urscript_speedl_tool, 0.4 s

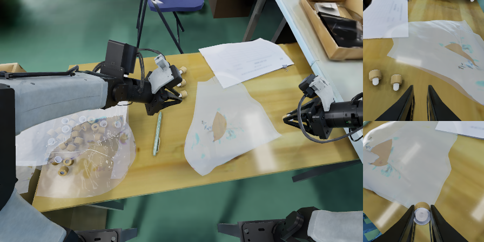R 303 454 242, -55 77 33, 67 16 73, 20. L -3 471 312, 80 55 22, 30 -5 -95, 19. Camera 551, 2 89 45, 100 -3 0

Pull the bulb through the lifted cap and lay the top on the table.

speedl(in_tool([0.068, -0.073, 0.059, 0.32, 0.17, -0.34]), a=5) # right
rq_move(255) # right
speedl(in_tool([-0.003, 0.055, 0.000, -0.04, 0.20, 0.03]), a=5) # left
rq_move(206) # left
